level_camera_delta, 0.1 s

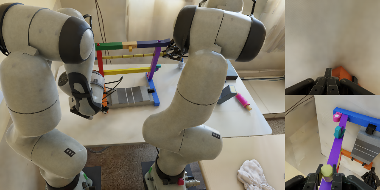R 166 656 900, -76 62 21, 17 50 -85, 23. L -144 888 671, 36 90 24, -85 21 49, 0. Camera 922, 5 74 67, 100 -7 0

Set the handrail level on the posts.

R500500499498500500478 L496505509500499500501
